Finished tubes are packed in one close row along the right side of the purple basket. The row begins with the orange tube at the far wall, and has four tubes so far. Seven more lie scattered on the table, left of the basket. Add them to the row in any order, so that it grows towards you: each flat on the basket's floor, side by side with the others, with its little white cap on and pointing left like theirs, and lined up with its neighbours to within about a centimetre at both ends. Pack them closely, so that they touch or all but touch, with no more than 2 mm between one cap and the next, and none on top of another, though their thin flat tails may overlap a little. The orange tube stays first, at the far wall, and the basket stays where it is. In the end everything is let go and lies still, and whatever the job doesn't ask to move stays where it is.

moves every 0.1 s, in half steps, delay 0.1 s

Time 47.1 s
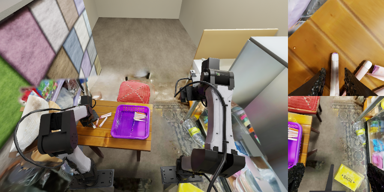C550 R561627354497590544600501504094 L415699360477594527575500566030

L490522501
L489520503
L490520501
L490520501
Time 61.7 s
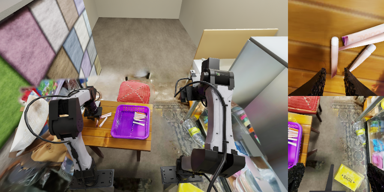C550 R561627354497590544600501504094 L425697361498600493599503511029

L496504516509506496500
L497500514511504497500
L496498516511504497500
L496498516511502497500
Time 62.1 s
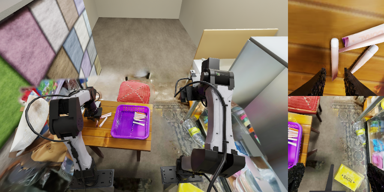C550 R561627354497590544600501504094 L425698361498600493600503509029

L497498514509502496500
L497498514509502496500
L497496514509502496500
L497496514509502496500
L497496514509502496500
L497496514509502496500
L497496514509502496500
L495496513508502498500
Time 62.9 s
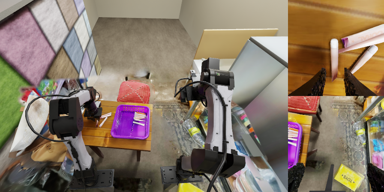C550 R561627354497590544600501504094 L424698361499600495600501508029

L496496511508500498500
L498496508507500499500
L500496504
L501496503
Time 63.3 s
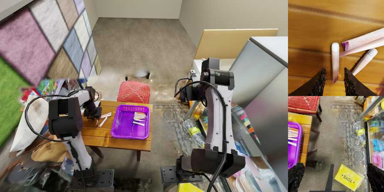C550 R561627354497590544600501504094 L424698362500600496600501508029

L501494503
L500494504
L501494503
L501492503
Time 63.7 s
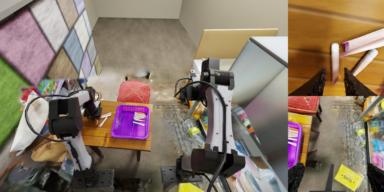C550 R561627354497590544600501504094 L424698362500600497600501508029

L499492502
L499492502
L499492502
L501492503
L502498501
L502504501
L503508499504496500500
L502504501
L501506503
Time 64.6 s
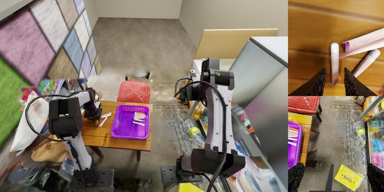C550 R561627354497590544600501504094 L424700361500600496600501508029

L501506507
L501508507
L500512504
L501516503
